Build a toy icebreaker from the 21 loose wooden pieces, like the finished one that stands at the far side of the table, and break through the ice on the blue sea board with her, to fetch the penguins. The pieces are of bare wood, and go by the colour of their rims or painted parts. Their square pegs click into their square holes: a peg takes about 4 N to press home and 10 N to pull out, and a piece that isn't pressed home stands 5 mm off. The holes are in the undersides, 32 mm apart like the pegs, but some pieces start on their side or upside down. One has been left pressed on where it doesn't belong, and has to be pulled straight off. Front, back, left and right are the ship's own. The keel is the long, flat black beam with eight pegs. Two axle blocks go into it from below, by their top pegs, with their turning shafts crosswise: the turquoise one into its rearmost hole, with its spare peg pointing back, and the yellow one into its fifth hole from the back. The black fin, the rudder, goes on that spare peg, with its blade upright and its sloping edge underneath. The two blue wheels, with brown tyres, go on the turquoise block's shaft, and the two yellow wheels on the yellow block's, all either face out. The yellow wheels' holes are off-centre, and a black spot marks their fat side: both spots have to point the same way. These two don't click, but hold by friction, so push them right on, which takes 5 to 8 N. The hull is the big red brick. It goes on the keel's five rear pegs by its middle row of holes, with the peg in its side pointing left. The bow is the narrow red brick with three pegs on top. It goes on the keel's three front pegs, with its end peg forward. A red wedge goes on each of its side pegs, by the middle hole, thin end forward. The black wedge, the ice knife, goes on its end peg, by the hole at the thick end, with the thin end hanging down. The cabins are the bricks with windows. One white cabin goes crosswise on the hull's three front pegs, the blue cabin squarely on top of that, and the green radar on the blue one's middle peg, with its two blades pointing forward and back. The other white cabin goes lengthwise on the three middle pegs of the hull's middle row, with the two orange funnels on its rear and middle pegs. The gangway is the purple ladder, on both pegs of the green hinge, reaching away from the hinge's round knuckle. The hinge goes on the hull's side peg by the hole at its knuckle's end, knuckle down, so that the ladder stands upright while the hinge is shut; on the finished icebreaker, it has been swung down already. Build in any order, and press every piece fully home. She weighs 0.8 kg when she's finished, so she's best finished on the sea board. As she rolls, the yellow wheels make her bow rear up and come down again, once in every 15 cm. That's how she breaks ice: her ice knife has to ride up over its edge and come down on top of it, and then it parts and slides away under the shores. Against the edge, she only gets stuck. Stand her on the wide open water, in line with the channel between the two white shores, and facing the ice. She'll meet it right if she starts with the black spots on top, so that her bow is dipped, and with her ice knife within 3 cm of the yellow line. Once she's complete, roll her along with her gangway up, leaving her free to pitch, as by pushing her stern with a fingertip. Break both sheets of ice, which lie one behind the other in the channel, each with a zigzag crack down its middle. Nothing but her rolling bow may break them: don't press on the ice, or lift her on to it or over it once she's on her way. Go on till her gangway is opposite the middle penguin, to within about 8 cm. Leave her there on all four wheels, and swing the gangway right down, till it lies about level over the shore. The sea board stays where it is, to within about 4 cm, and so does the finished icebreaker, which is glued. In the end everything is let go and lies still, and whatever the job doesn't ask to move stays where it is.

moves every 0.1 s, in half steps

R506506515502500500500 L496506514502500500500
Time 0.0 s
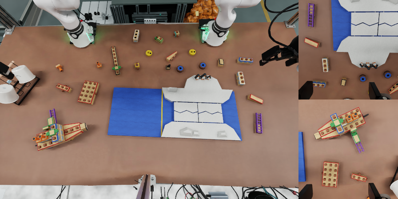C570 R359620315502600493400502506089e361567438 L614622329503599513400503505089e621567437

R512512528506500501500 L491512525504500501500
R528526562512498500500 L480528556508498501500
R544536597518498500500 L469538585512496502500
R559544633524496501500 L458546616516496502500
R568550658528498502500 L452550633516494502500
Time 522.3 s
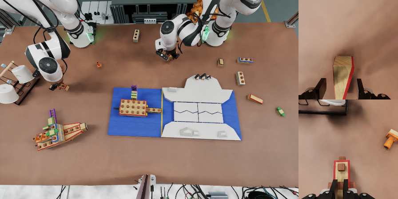C570 R343714354453587516534501594013e357571427 L535728417517596521425499566052e592573437

L498526502
L498522502
L496520501
L496520501
L498518502
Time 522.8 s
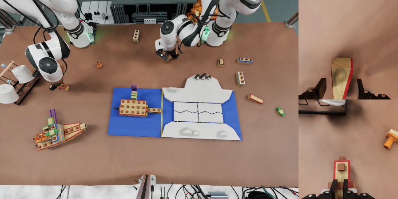C570 R343714354453587516534501594013e357571427 L535730417517597520425499566052e591573437

L500514500
L500508498
hold
hold
L500496498
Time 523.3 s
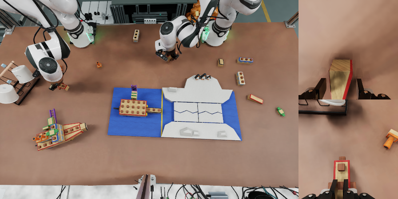C570 R343714354453587516534501594013e357571427 L535731418517597519425500566052e590574436

L500496498
L500496498
L500496498
L500496498
L500496498
L500496498
L500496498
L500496498500500500460
L500496498500500500460
L500496498500500500460
L500496498500500500466
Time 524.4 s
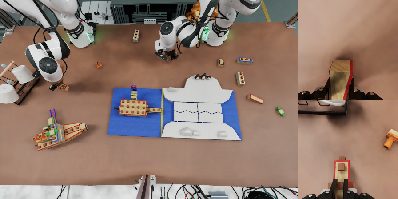C570 R343714354453587516534501594013e357571427 L535731418517597519425500566028e590574436

L500496498500500500471
L500496498500500500471
L500496500500502500471
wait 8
L502484502
L500468500
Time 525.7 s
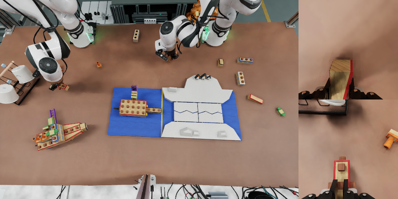C570 R343714354453587516534501594013e357571427 L535731417517597519425501566028e590574436

L479452493500494500490
L455440486500488502490
L411450474500472502490
L372466465500458502490
L338486460502448502490
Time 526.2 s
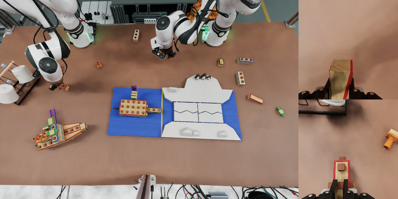C570 R343714354453587516534501594013e357571427 L528721413515597517420502560028e593572439

L316506457506442503490
L302526456508440501490
L299538451510440499490
L303542450510440497490
L309540448510442497490
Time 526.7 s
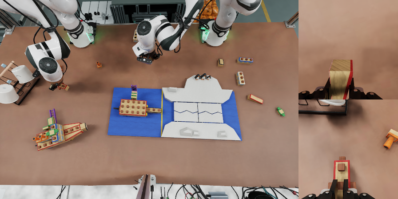C570 R343714354453587516534501594013e357571427 L494717402506598521403501526028e580583430

L332544456510450499490
L356546463510458499490
L396560476508470499490
L429572487508478499490
L454576498506486499490
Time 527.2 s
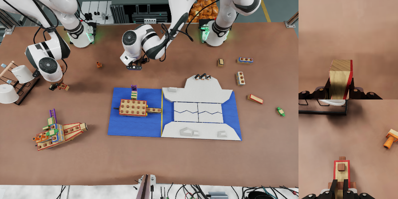C570 R343714354453587516534501594013e357571427 L475721396502597523400500508028e568595424

L469578502506490499490
L475568503504490501490
L475558503504492503490
L476546501504492503490
L474538501504492503490
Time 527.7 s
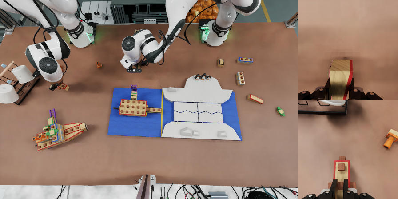C570 R343714354453587516534501594013e357571427 L475727396504597525400502507028e565600422

L474532501501492504490
L475532503501492504490
L477532503502492502490
L477532503502492502490
L480530501502494502490
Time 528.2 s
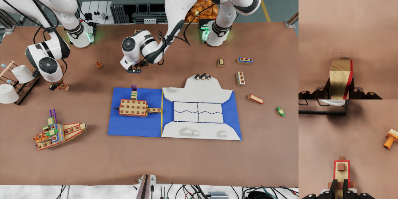C570 R343714354453587516534501594013e357571427 L474729396503597525400501505028e565601422

L484524500
L490512499
L496502497
hold
hold
hold
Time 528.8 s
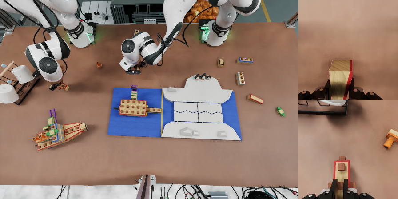C570 R343714354453587516534501594013e357571427 L472731396501597526400501503028e563603422

L502502500500500500514
L502502500500500500511
L502502500500500500511
hold
L500496500
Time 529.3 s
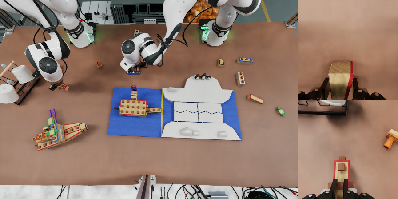C570 R343714354453587516534501594013e357571427 L472733396501597526400501503039e563604422

L500492500
L500492500
L502492500
L504494503
L504494503
L504494503
L504494503
L504494503
L504478499
L503462494
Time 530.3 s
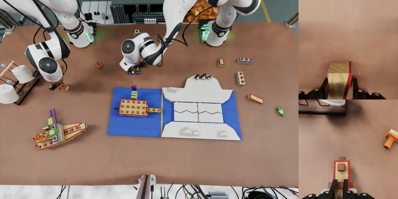C570 R343714354453587516534501594013e357571427 L471732396501597525400500503039e563604422

L504438488
L506422483498500498500
L509430491484500500514
L510446499472500500514
L516470518448500499512
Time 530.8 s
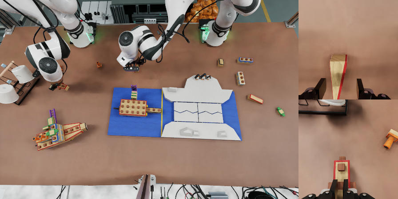C570 R343714354453587516534501594013e357571427 L469720393500598519400499503053e565597426

L520486535428500498500
L522492549411500500500
L524490560407502502500
L525486558407504504500
L525484552410504506500
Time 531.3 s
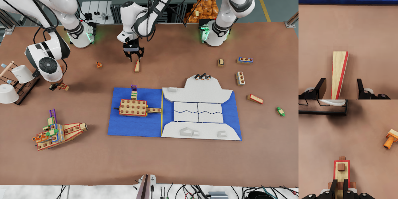C570 R343714354453587516534501594013e357571427 L470718402501593463400502501052e564590449

L521488539423504506500
L516492530435504505500
L515498512451504502500
L510502497464504499500
L506508487478504499500
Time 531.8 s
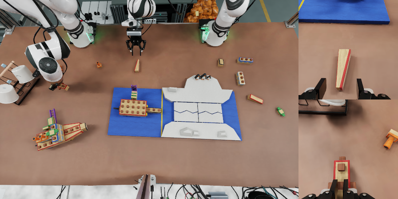C570 R343714354453587516534501594013e357571427 L472715410498575434400499502052e564589466

L505510480486502498500
L503508480490502499500
L502506482492504499500
L500508488492504499500
L501508492494504499500
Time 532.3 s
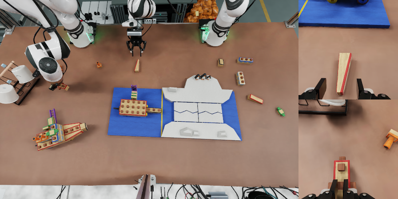C570 R343714354453587516534501594013e357571427 L472715408498572431400499502052e563590467

L501510496
L502510498
L500506500
hold
hold
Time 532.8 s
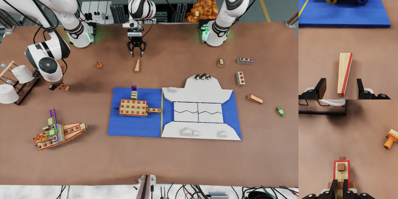C570 R343714354453587516534501594013e357571427 L472717407498571429400500503052e562591467

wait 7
L497510490
L497520477500498500500
L497536463
L496550455
L494552455500496500500
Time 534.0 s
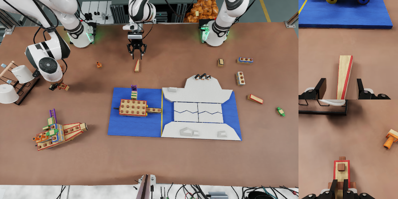C570 R343714354453587516534501594013e357571427 L473719404498571429400500502052e561593467

L491550459
L489544464
L490536470
L489530474
L490524481
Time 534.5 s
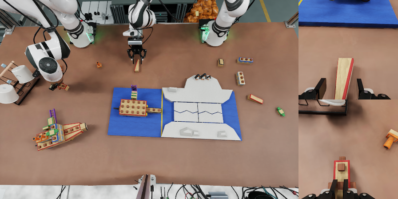C570 R343714354453587516534501594013e357571427 L473725399499571429400500501052e557597466

L492522481
L492524481
L495524479
L495526479
L494522483
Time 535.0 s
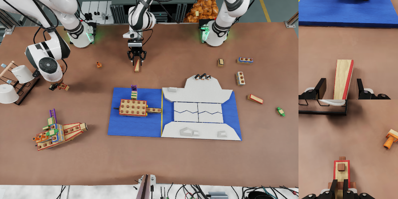C570 R343714354453587516534501594013e357571427 L472727396499571429400500501052e556599465

L494518487
L493514491
L493512491
L495512493
L497510496
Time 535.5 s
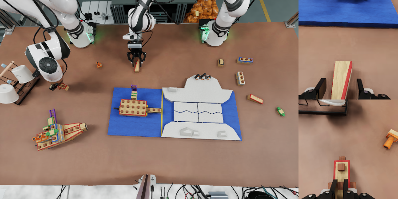C570 R343714354453587516534501594012e357571427 L472728395499570429400500501052e555600464

L500506500
L499502504
L501500506
L501498504
hold
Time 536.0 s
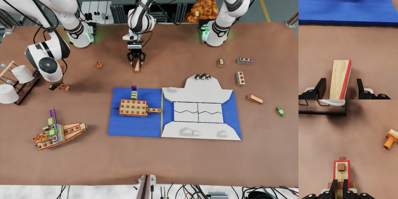C570 R343714354453587516534501594012e357571427 L471730395499571429400499501052e554601464

L504498501
L504496501
L502496500
L502496500
L502496500
L502496500
L502496502500500498460
L502496502500500498460
L502496500500500498460
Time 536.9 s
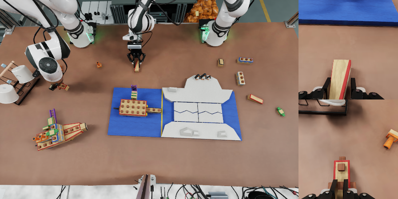C570 R343714354453587516534501594012e357571427 L471730395499571429400499501030e554601464

L504496501500500498467
L504496499500500498473
L504496501500500498473
L504496501500500498473
L504496501
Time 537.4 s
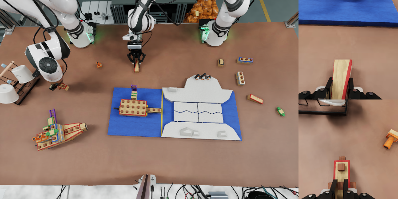C570 R343714354453587516534501594012e357571427 L471729395499571429400499501026e554601464

hold
hold
hold
L504502503
L504502503
